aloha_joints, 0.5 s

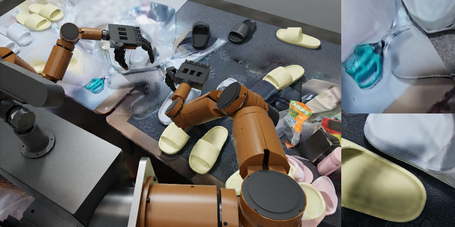R joints -15 92 132 59 10 -74 -36, 574 -37 114, -8 22 -97, -86 47 18, 114, tips -95 -57 161, -151 -179 145, -126 -199 141, -37 -90 43, -19 -109 35. L joints -107 -80 -120 99 -62 -68 -129, 558 231 153, -23 -1 -97, 96 -18 -22, 113, tips -93 59 160, -150 179 144, -125 200 142, -37 91 42, -19 109 35. Camera -188 -390 1039, 52 28 -81, 48 -88 0
[-1.870, -1.397, -2.103, 1.732, -1.087, -1.180, -2.246, 0.75, -0.093, 0.059, 0.160, -0.150, 0.179, 0.144, -0.125, 0.200, 0.142, -0.037, 0.091, 0.042, -0.019, 0.109, 0.035, -0.254, 1.609, 2.295, 1.031, 0.179, -1.289, -0.631, 0.76, -0.095, -0.057, 0.161, -0.151, -0.179, 0.145, -0.126, -0.199, 0.141, -0.037, -0.090, 0.043, -0.019, -0.109, 0.035]

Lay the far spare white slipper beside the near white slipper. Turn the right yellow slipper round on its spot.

[-1.870, -1.397, -2.103, 1.732, -1.087, -1.180, -2.246, 0.75, -0.093, 0.059, 0.160, -0.150, 0.179, 0.144, -0.125, 0.199, 0.142, -0.037, 0.091, 0.042, -0.018, 0.109, 0.035, -0.391, 1.648, 2.262, 0.878, 0.122, -1.249, -0.570, 0.75, -0.096, -0.057, 0.161, -0.151, -0.178, 0.145, -0.126, -0.199, 0.141, -0.038, -0.091, 0.042, -0.019, -0.109, 0.035]
